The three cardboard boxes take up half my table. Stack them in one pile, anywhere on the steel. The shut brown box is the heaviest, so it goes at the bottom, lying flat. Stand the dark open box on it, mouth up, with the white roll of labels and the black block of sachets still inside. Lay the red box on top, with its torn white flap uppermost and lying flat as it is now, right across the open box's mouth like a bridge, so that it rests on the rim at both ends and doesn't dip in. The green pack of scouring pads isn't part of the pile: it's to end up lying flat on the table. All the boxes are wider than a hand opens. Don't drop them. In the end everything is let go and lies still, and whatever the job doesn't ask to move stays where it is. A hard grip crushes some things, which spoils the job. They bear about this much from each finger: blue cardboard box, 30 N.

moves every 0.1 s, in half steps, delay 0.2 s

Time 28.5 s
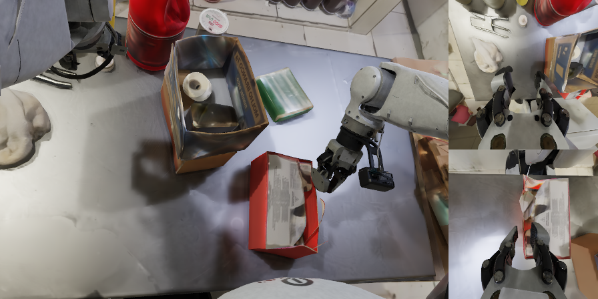C564 R614687303485572432402482503025e634584291 L486647342507595530598488514042e461549255

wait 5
R498508500
R496516500
R494532500
R492542501
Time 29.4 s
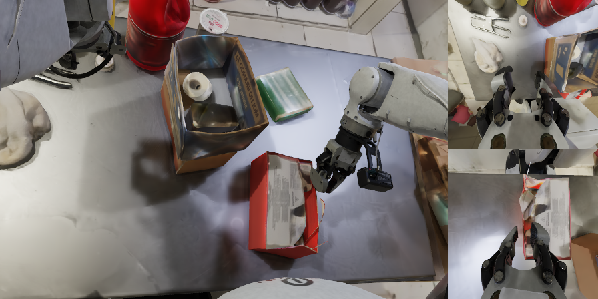C564 R614689303485572432402483503025e633586292 L486647342507595530598488514042e461550255

R492548499
R492548499
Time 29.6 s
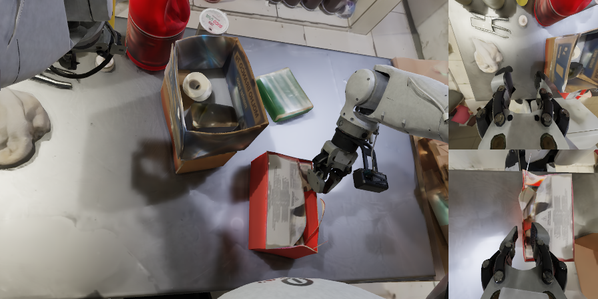C564 R613693303485572432402483503025e633589293 L486647342507595530598488514042e461550255

R492536499500498500492e481524509
R494526498500498500492e480516505
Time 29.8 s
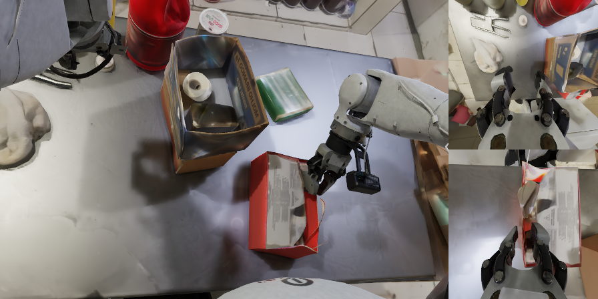C564 R613697303485572432402483503025e631592294 L486647342507595530598488514042e461550255

R502512498500500500485
R504506498500500500487
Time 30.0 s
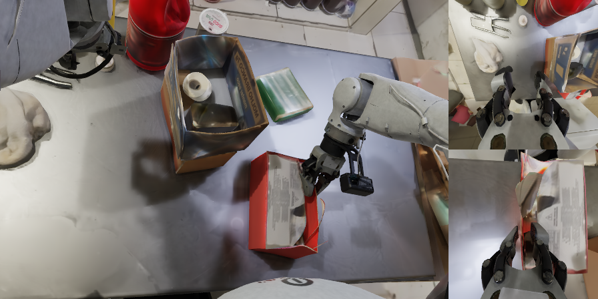C564 R611700303485572432402482502019e630594294 L486647342507595530598488514042e461550255

R502500500500500500490
R500500498500500500493
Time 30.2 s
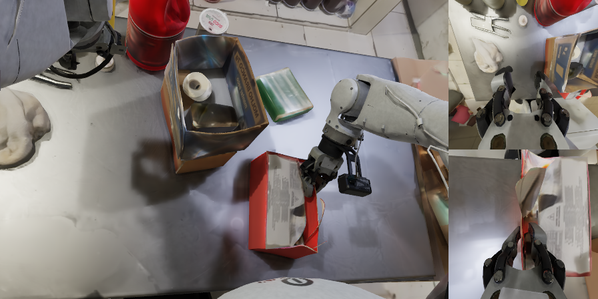C564 R612700303485572432402482503009e629594294 L486647342507595530598488514042e461550255

R500500498500500500495
R500490498500500500495
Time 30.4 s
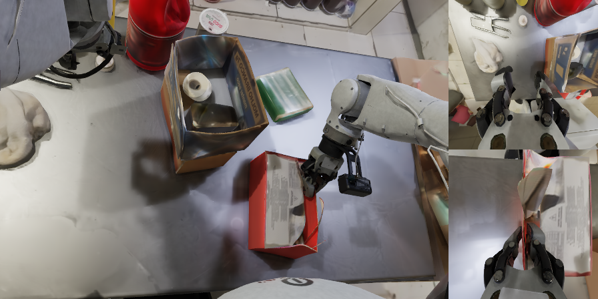C564 R612700303485572432402482503009e629594294 L486647342507595530598488514042e461550255

R500480500
R500452500500508500492
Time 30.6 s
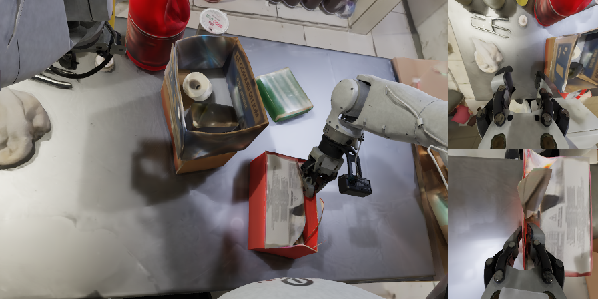C564 R612700302485572432402482503009e629594294 L486647342507595530598488514042e461550255

R502430498500516500492
R500406498500528502492
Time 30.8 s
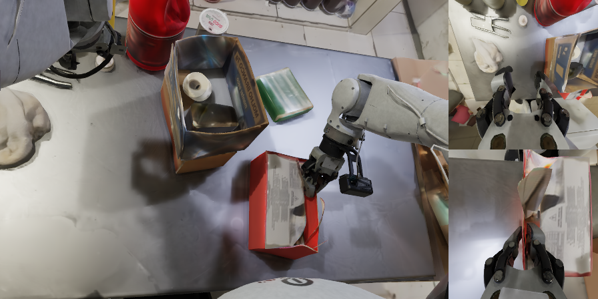C564 R611697302484572433402483504009e630590293 L486647342507595530598488514042e461550255

R498394496500536502492
R496386494502540502492
